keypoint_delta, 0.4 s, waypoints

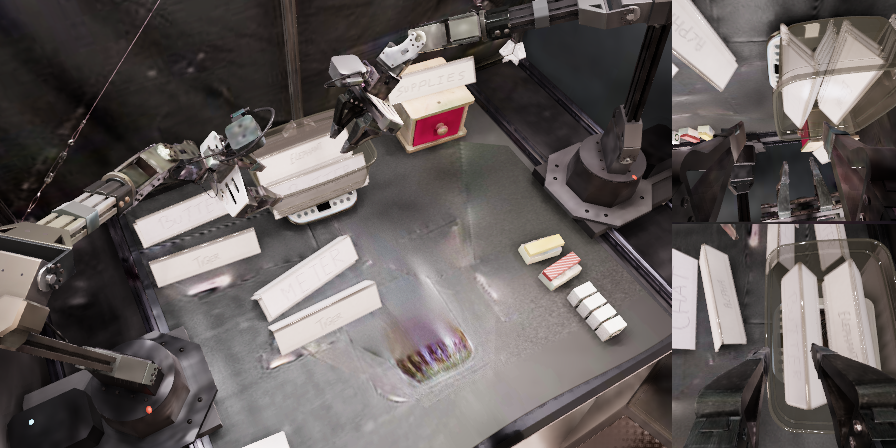R 7 747 693, -61 72 -33, -44 4 90, 34. L -118 760 609, 62 69 37, -42 -11 90, 63. Camera 928, 0 82 57, 100 0 0

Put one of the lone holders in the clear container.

R526533482490498509495495501 L466509488469529490469531481
